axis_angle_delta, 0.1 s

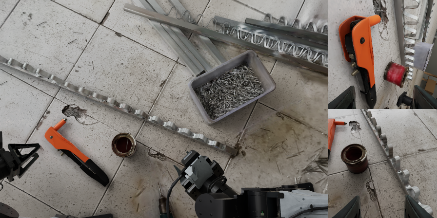R 145 -17 201, 67 50 -55, 61 -79 2, 45. L 244 405 99, 40 -75 -52, 32 -42 85, 59. Camera 109 42 1049, 21 -3 -98, -15 -99 0

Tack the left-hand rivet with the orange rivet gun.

right position: 0.0 0.0 0.0; rotation: -0.88 0.42 -0.20 0.1; gripper: 4.5
left position: -0.3 0.4 0.2; rotation: 0.86 -0.22 -0.46 3.0; gripper: 5.8
